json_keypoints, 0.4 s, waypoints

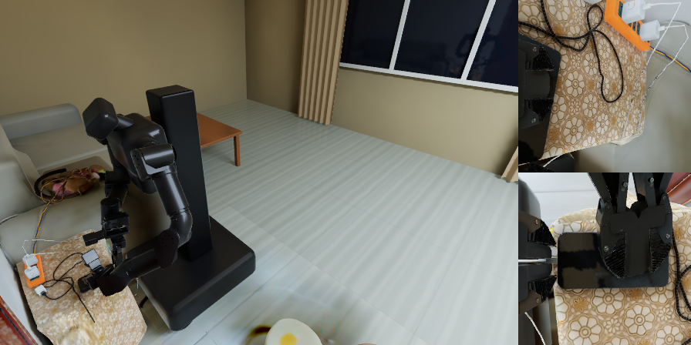R 222 43 27, 24 -2 -97, -8 -100 0, 7. L 329 29 34, 12 -84 -53, -99 -12 -3, 0. Camera 359 1141 1065, -60 -61 -52, -72 70 0
{"right": {"points": [193.1, 45.1, 143.3, 222.9, 56.2, 26.9, 220.8, 29.6, 26.8]}, "left": {"points": [314.5, 129.7, 97.5, 318.8, 27.5, 33.9, 338.7, 30.0, 34.5]}}

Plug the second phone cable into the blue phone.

{"right": {"points": [194.1, 44.7, 143.3, 224.8, 67.4, 26.9, 220.9, 17.6, 26.8]}, "left": {"points": [306.5, 136.1, 84.9, 309.3, 36.3, 17.5, 329.2, 38.8, 17.7]}}
